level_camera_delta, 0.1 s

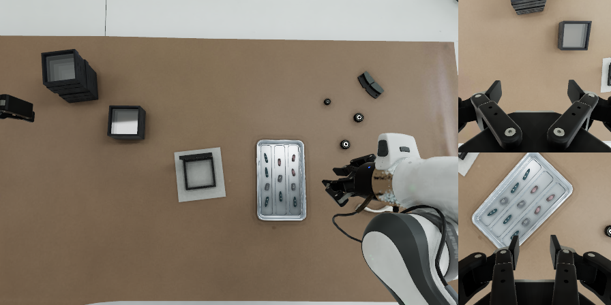R 266 696 46, -26 96 11, 71 12 69, 39. L -414 571 155, 1 100 3, 100 -1 0, 88. Camera 886, 3 99 15, 100 -3 0

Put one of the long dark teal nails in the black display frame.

R474523486508484507499
